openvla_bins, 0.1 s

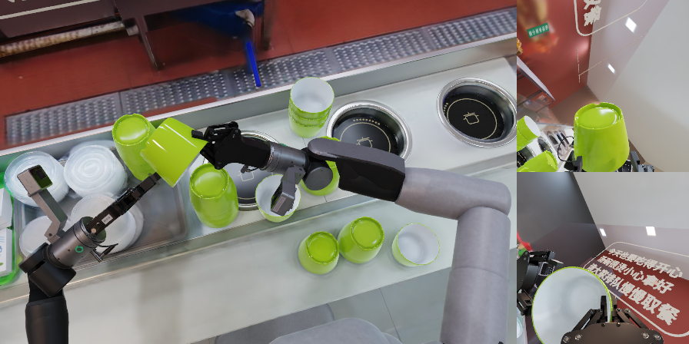R -107 -58 657, -86 -21 -47, 44 -78 -45, 4. L -189 14 680, 78 -62 -11, 3 21 -98, 70. Camera 1047, 0 -41 -91

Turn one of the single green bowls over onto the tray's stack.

128 128 128 128 128 128 0 130 127 128 126 131 130 255
